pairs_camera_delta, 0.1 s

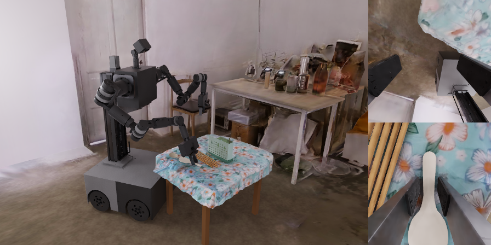R 69 265 1853, 32 93 16, -55 32 -77, 26. L 150 -86 2347, -5 94 34, -30 31 -90, 86. Camera 916, 0 -94 -34

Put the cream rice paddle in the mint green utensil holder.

R: position x=+0 y=+0 z=+0 grip=-2
